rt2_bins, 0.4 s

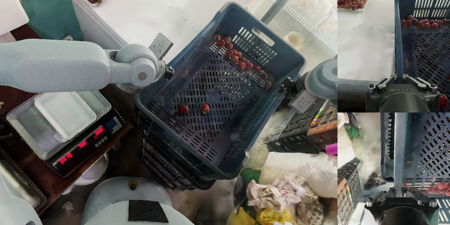R 505 -483 345, 33 -24 -91, 57 82 -1, 12. L 534 -49 338, 51 -37 -78, -57 -82 2, 12. Camera 140 45 989, 33 -15 -93, 8 -98 19

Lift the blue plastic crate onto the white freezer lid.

0 162 162 128 128 128 128 255 161 162 129 128 128 128 255
